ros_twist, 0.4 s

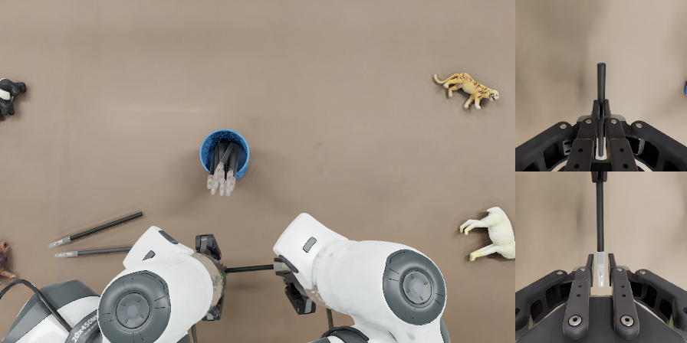R 372 -36 109, -2 32 -95, 100 6 0, 20. L 363 70 106, 1 -16 -99, 100 8 -1, 7. Camera 437 13 883, 12 -1 -99, -1 -100 1

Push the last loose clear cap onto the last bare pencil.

right_twist: {linear: {x: 0.001, y: 0.002, z: 0.000}, angular: {x: 0.01, y: 0.00, z: 0.01}}
right_gripper: {position: 0.040}
left_twist: {linear: {x: -0.002, y: -0.003, z: -0.001}, angular: {x: 0.00, y: 0.00, z: 0.00}}
left_gripper: {position: 0.000}
